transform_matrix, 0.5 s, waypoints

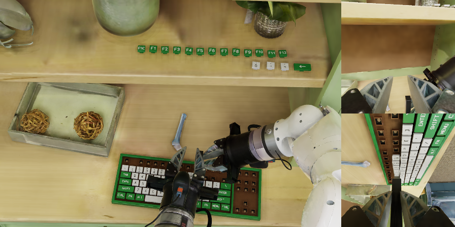R 550 -109 119, 9 72 -69, -99 12 -1, 15. L 509 -76 229, 97 -20 -13, -20 -98 0, 22. Camera 9 -17 1196, 53 -1 -85, 0 -100 2
right matrix: -0.080 -0.992 0.095 0.550 -0.685 0.123 0.718 -0.109 -0.725 -0.008 -0.689 0.119; gripper: 0.015
left matrix: 0.127 -0.205 0.971 0.509 -0.029 -0.979 -0.203 -0.076 0.992 -0.003 -0.130 0.229; gripper: 0.022

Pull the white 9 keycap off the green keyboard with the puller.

right matrix: -0.085 -0.992 0.090 0.552 -0.684 0.124 0.719 -0.099 -0.725 0.000 -0.689 0.118; gripper: 0.000
left matrix: 0.211 -0.204 0.956 0.501 -0.047 -0.979 -0.198 -0.066 0.976 -0.003 -0.216 0.171
